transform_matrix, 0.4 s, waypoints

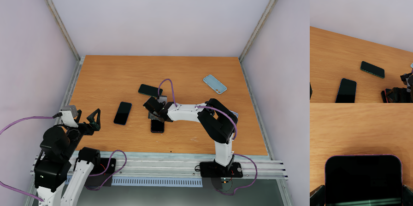R 296 3 35, 54 10 -84, -1 -99 -12, 71. L 139 280 307, 97 -19 -18, -12 -93 35, 92. Camera -197 4 928, 53 2 -85, 3 -100 0
right matrix: 0.842 -0.010 0.540 0.296 -0.074 -0.993 0.096 0.003 0.535 -0.121 -0.836 0.035; gripper: 0.071
left matrix: 0.230 -0.121 0.966 0.139 0.314 -0.930 -0.191 0.280 0.921 0.347 -0.176 0.307; gripper: 0.092

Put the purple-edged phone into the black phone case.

right matrix: 0.873 -0.028 0.487 0.283 -0.050 -0.998 0.031 -0.011 0.485 -0.051 -0.873 0.027; gripper: 0.060
